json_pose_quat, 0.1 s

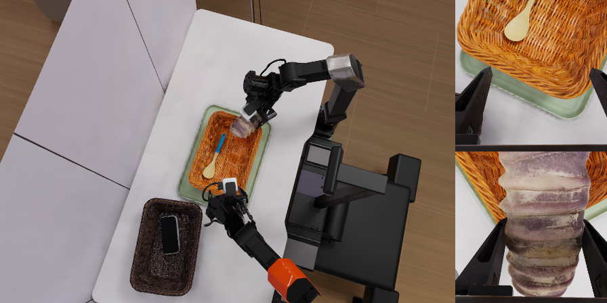R 294 -166 148, 25 41 -88, 84 -54 -1, 63. L 309 95 150, 32 -55 -77, -91 -39 -10, 93. Camera 282 225 1260, 5 -23 -97, -96 -29 2
{"right": {"position": [0.294, -0.166, 0.148], "rotation": [0.121, -0.849, -0.466, -0.215], "gripper": 0.063}, "left": {"position": [0.309, 0.095, 0.150], "rotation": [0.148, 0.777, -0.530, 0.307], "gripper": 0.093}}

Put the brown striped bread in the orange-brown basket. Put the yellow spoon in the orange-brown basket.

{"right": {"position": [0.317, -0.107, 0.142], "rotation": [0.151, -0.788, -0.562, -0.203], "gripper": 0.049}, "left": {"position": [0.292, 0.166, 0.158], "rotation": [0.152, 0.814, -0.448, 0.338], "gripper": 0.094}}
